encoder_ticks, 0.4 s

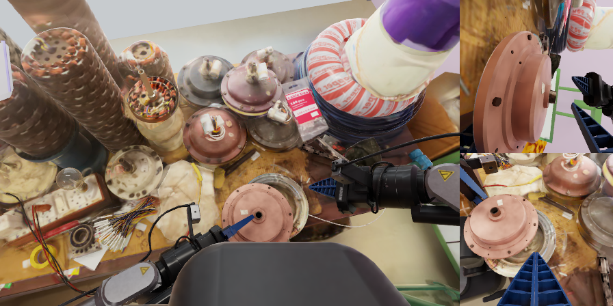R joints -16 -96 33 -115 47 -40 12, 316 -213 145, 18 69 -70, 97 -26 0, 0. L joints 4 46 -55 -122 -59 4 -74, 231 -34 76, 53 -80 -27, 15 -22 96, 101. Camera 136 5 808, 38 0 -92, 0 -100 0
1862,950,2418,738,2577,1592,2190,0,2091,2575,1417,656,1378,2093,1211,101

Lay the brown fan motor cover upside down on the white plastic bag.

1863,945,2416,738,2575,1592,2188,0,2132,2552,1445,660,1355,2070,1219,94
